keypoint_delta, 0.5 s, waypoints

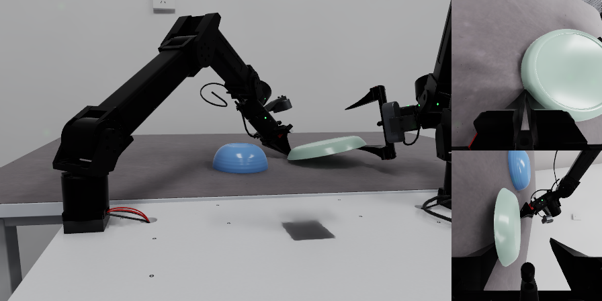R 314 101 852, -79 24 56, -19 -97 15, 93. L 175 184 947, 66 74 11, 40 -22 -89, 0. Camera 196, 0 19 98, 100 -1 0

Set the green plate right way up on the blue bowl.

R501497500493487505500494495 L501501497500500498500500498
